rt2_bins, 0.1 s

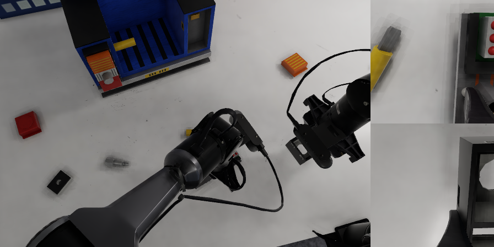R 217 -255 88, -1 -1 -100, 96 28 -1, 52. L 226 -35 45, 3 -8 -100, -95 -30 -1, 18. Camera 91 66 683, 36 -9 -93, -24 -97 0

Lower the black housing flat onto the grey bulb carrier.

0 128 128 128 128 128 128 153 128 128 125 128 129 128 246
